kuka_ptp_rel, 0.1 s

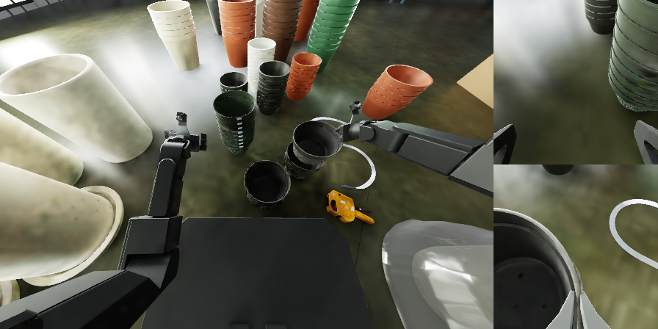R joints -49 55 75 -76 -74 -7 22, 656 -366 311, 68 17 -71, 26 -97 1, 5. L joints 8 -9 0 96 1 -1 -46, 612 263 330, 85 7 -52, 0 -99 -14, 99. Torso joints 323. Base. Camera 218 24 768, 50 1 -86, 1 -100 -1

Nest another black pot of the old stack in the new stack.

R: PTP_REL {A1 0.00, A2 -0.36, A3 0.00, A4 1.29, A5 0.00, A6 1.54, A7 -1.43}
R: GRIP(0.0)
L: GRIP(99.2)
